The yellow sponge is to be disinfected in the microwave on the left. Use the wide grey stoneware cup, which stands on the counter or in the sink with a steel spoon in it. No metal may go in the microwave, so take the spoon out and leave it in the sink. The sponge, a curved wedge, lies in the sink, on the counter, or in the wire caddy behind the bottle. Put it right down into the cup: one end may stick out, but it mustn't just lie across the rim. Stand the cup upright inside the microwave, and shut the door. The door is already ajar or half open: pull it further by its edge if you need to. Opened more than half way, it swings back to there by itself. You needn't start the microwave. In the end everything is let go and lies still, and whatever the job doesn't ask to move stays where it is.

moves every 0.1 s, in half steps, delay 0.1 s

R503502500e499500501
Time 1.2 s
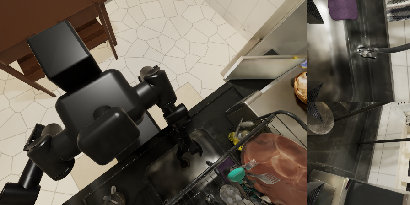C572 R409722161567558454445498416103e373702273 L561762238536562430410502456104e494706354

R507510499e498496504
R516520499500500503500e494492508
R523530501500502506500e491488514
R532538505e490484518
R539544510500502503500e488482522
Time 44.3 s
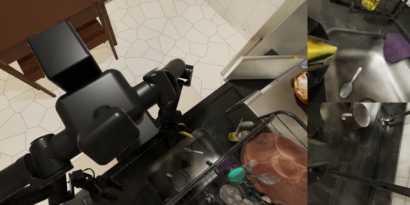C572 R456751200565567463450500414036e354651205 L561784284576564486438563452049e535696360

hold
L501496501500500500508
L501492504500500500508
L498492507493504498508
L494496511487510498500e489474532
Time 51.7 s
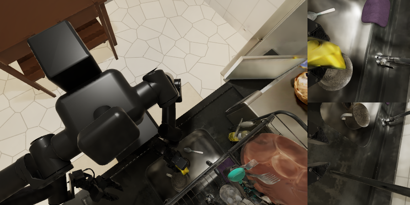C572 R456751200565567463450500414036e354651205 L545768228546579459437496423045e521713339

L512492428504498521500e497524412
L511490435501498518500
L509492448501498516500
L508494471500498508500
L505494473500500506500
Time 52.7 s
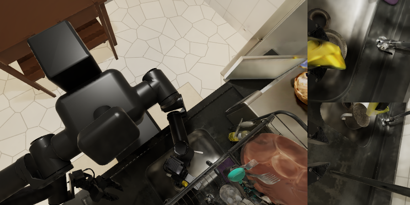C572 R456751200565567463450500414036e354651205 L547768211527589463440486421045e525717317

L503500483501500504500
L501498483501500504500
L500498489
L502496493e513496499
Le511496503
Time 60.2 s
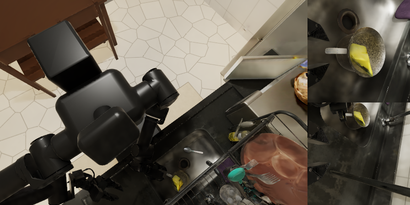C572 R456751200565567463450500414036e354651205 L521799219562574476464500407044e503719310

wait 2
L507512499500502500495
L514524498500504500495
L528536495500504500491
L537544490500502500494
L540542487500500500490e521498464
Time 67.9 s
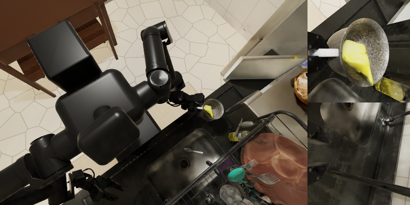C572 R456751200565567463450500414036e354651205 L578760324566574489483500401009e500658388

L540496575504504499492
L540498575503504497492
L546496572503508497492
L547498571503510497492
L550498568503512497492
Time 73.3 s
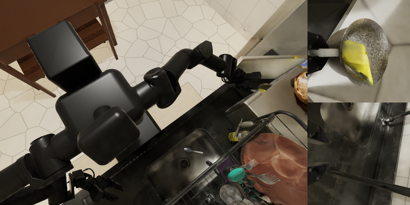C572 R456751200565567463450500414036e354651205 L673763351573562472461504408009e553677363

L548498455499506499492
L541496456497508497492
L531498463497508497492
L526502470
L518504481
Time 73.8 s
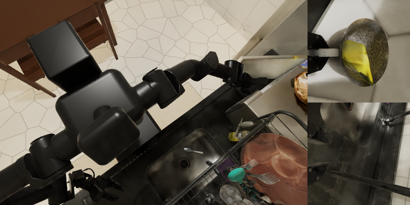C572 R456751200565567463450500414036e354651205 L680765343572562467455505411009e561682350

L512504489
L506502495500502500514
L504500496500500500514
L500502497499500501512
L494510503501500504505
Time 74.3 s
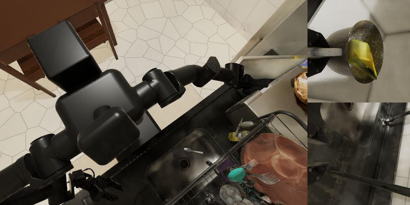C572 R456751200565567463450500414036e354651205 L683764341573559466455504411020e563683344

L494512503
L491512503
L494508503
L496506504
L488498508500506500500
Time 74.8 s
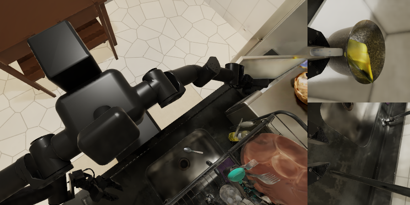C572 R456751200565567463450500414036e354651205 L682766342572561467455504411021e563683346

L477492508500516500500
L463486521501520499500
L454482530501520499500
L441486536501510499500
L438490539502498496500
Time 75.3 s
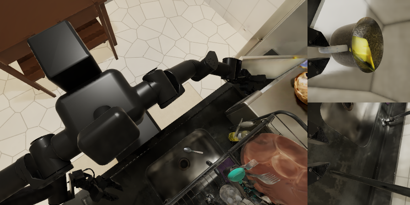C572 R456751200565567463450500414036e354651205 L675760344569557456445503417021e557680356

L425494540502490496500
L421496544499482496500
L421496544499480496500e410484571
L427492542497480494500e409494555
L455492525496486496500
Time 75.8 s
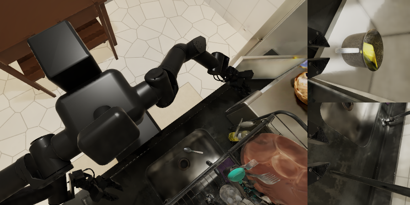C572 R456751200565567463450500414036e354651205 L659757352579551466458505410021e540674374

L461494520497490497500
L463486519497488494500
L458490523497486494500
L473496515499492499500
L480496511499494499500
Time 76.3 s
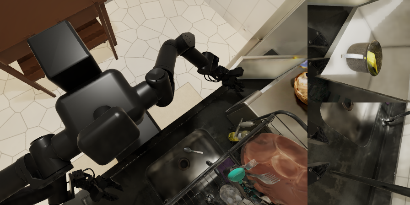C572 R456751200565567463450500414036e354651205 L651755356583548472466504406021e528674380

L483492511499492496500
L478496512497492497500
L480496508
L484494509499496499500
L487494509500494497500
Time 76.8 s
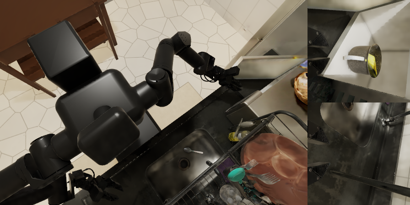C572 R456751200565567463450500414036e354651205 L647753358586545476471504404021e524673381

L486496508500494497500
L486496505499496499500
L490498504
L496498504
hold
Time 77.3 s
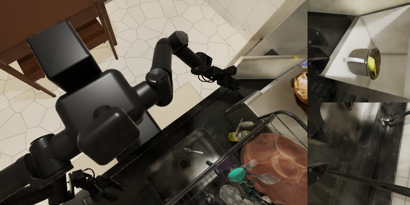C572 R456751200565567463450500414036e354651205 L645753359587544478474504404021e520673382

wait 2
L491496517500496500500
L484496529500492500500
L470498547500488500494
L463496557499488499494
L460498565500486500491
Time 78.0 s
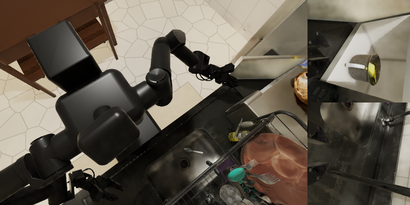C572 R456751200565567463450500414036e354651205 L640752367589543484480503402018e516672383

L460498565500486500494
L461496561500486500493
L460496562500486500500
L464494564500486500500
L467496567500486500500
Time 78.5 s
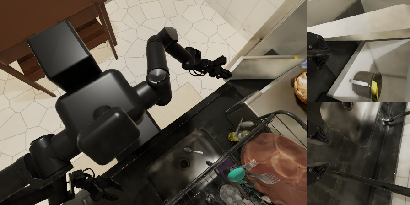C572 R456751200565567463450500414036e354651205 L631751383590543494492503400008e507670384

L479496569500490500493e473504498
L486496573500492500493e483508497
L505496575500494500500
L516498570
L538496558
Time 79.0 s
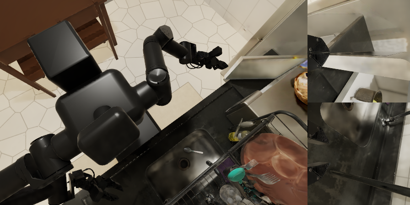C572 R456751200565567463450500414036e354651205 L629750400590543499498503400000e506671384

L552496544
L567494516
L574494500
L569494480
L557496474
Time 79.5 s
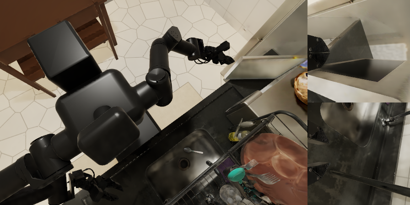C572 R456751200565567463450500414036e354651205 L643749405590543500498503400000e516674382

L532500473
L514502474
L501504472
L498504469
L497504453499506501500
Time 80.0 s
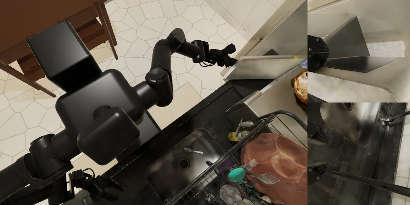C572 R456751200565567463450500414036e354651205 L647748401590543502500503400000e520675381

L496506440499508501500
L498506428499508501500e486506500
L500506418499508501500e487508498
L504506411497508500500
L507504408499510501500
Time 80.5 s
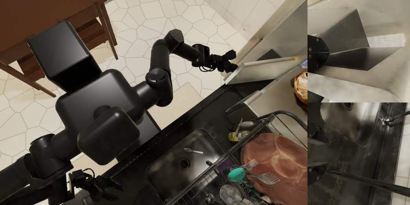C572 R456751200565567463450500414036e354651205 L647749387590543499497504400000e518675382

L511504407499510501500
L513504406499510501500
L516504406497510500500
L520504404497512500500
L523504407499512501500
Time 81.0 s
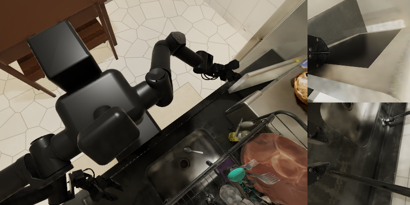C572 R456751200565567463450500414036e354651205 L650749370590543495493504400000e520676381

L526504407499510501500
L527502415500512500500
L527500420500512500500
L523500431499510501500
L522498438499508501500e519516485
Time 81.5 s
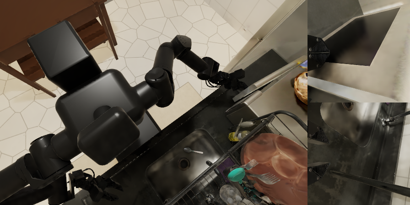C572 R456751200565567463450500414036e354651205 L656750355589544491487504401000e526678378

L516498455e510516488
L515496461
L515496461
L517494457
L517490454497506497500
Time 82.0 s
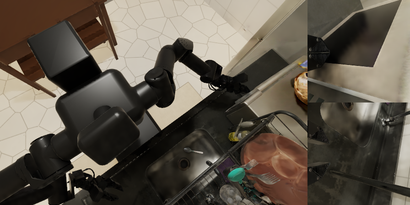C572 R456751200565567463450500414036e354651205 L658752352589545492488505401000e528681376

L517486451497508497500
L517486448497508497500
L517484448497508497500
L517484448494508497500
L519484447494510497500
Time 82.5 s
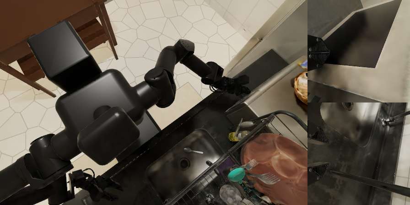C572 R456751200565567463450500414036e354651205 L660752350589545493489505401000e530681375

L519484450497510497500
L500500500500500500500
L500500500
L502498490
L502496493
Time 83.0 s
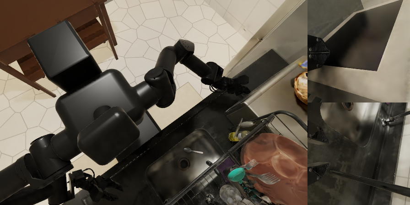C572 R456751200565567463450500414036e354651205 L660752350589545493490505401000e529681375

hold
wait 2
L486484505500502500514
L473466512499502499513
L455446525500502500535
L441434533500502500528
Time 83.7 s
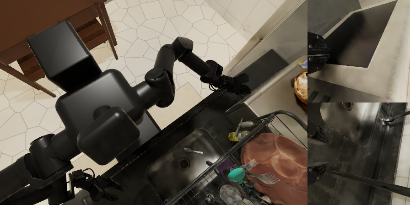C572 R456751200565567463450500414036e354651205 L655745351589544491488503401017e524677379

L435426539500502500540
L432430539500502500531
L458458526503500500521
L484490515501500501509
hold
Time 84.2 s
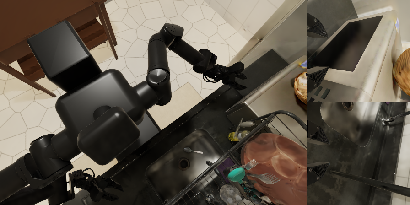C572 R456751200565567463450500414036e354651205 L644732357589543489487503401060e512667385

hold
hold
hold
hold
hold
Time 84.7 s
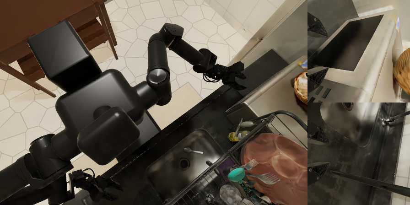C572 R456751200565567463450500414036e354651205 L644732357589543489487503401060e512666386

hold
hold
hold
hold
hold
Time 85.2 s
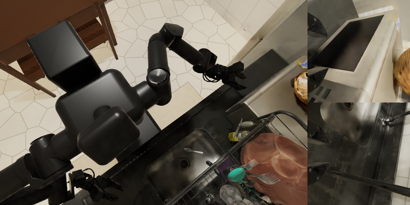C572 R456751200565567463450500414036e354651205 L644732357589543489487503401060e512666386

hold
hold
hold
hold
hold
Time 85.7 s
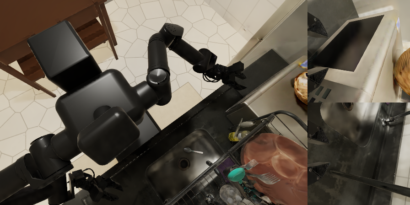C572 R456751200565567463450500414036e354651205 L644732357589544489487503401060e512666386

done
